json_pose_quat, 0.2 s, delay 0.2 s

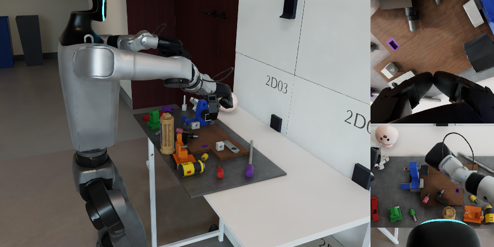R 383 3 79, 3 -23 -97, 56 81 -17, 0, tips -13 84 122, -12 91 121, -50 44 58. L 321 213 199, 16 -5 -99, 95 -25 17, 37, tips 11 60 124, 12 105 131, 46 41 54. Camera -90 -920 514, 34 85 -40, 93 -37 1
{"right": {"position": [0.383, 0.003, 0.079], "rotation": [0.049, 0.288, 0.951, -0.105], "gripper": 0.000, "thumb": [-0.013, 0.084, 0.122], "index": [-0.012, 0.091, 0.121], "middle": [-0.050, 0.044, 0.058]}, "left": {"position": [0.321, 0.213, 0.199], "rotation": [0.067, 0.789, 0.608, 0.049], "gripper": 0.037, "thumb": [0.011, 0.060, 0.124], "index": [0.012, 0.105, 0.131], "middle": [0.046, 0.041, 0.054]}}

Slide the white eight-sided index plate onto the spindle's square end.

{"right": {"position": [0.388, 0.007, 0.068], "rotation": [0.058, 0.290, 0.949, -0.107]}, "left": {"position": [0.322, 0.213, 0.199], "gripper": 0.042, "thumb": [0.011, 0.061, 0.124]}}
